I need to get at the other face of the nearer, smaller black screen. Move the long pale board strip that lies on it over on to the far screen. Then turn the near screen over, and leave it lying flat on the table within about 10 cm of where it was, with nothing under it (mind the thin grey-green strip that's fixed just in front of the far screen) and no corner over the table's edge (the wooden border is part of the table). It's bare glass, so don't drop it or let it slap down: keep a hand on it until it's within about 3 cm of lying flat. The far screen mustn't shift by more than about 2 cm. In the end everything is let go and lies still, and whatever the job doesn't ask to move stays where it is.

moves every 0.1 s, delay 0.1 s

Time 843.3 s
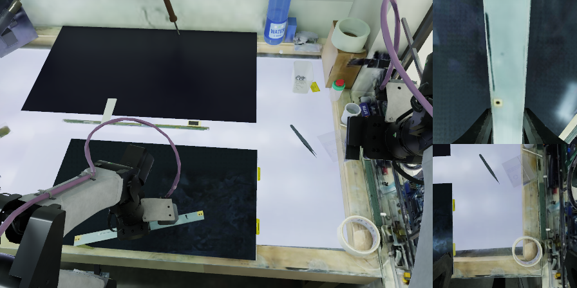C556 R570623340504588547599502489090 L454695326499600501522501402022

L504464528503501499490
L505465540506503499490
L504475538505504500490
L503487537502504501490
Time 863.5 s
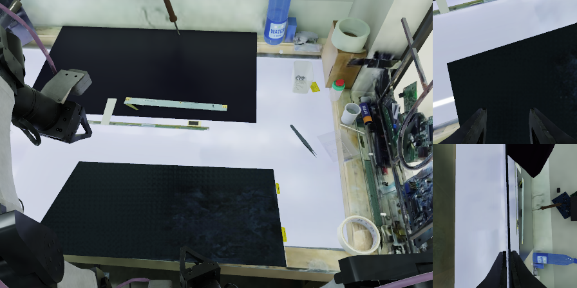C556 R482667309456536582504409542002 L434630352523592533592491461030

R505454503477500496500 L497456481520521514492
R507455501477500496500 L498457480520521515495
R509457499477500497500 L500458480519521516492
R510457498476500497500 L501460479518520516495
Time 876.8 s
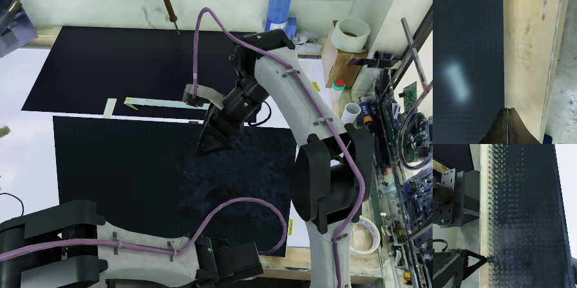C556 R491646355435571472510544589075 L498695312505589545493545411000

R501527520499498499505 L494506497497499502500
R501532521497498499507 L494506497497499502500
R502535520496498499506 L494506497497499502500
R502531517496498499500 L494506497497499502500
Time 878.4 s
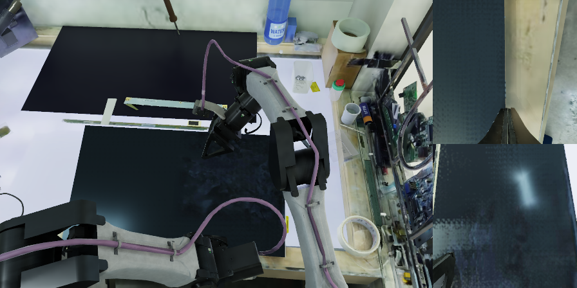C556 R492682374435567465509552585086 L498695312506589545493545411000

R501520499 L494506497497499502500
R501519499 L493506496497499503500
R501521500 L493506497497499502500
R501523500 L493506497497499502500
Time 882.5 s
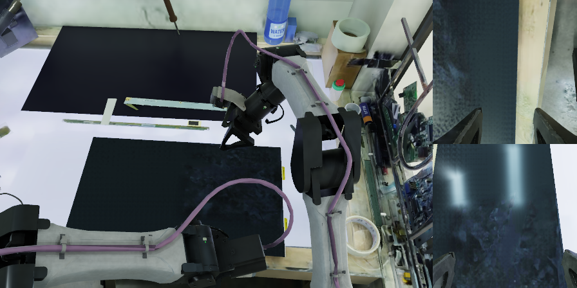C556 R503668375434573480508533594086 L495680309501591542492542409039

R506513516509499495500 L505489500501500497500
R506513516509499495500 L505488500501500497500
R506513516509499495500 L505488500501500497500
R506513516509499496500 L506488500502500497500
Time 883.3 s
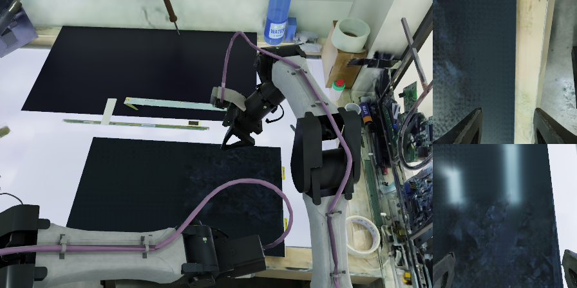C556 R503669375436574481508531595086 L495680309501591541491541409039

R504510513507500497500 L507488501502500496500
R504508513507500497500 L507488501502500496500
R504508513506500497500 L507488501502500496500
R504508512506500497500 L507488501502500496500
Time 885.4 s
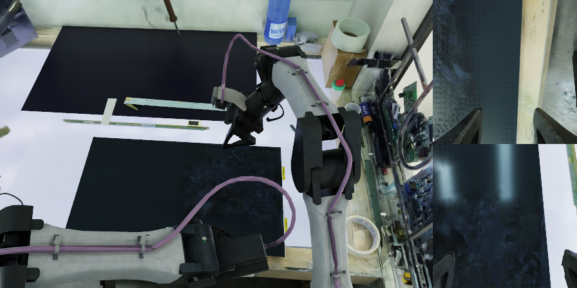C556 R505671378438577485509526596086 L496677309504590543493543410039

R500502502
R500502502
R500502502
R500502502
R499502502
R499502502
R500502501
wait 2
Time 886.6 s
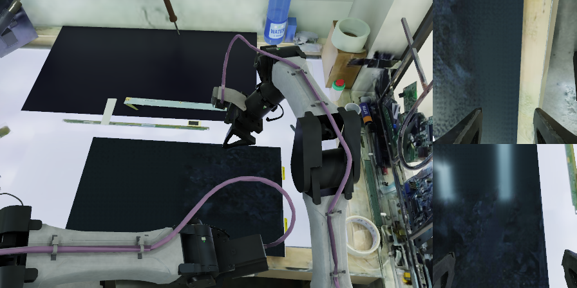C556 R505671379438577485509525596086 L496677309504590543493543410039

done
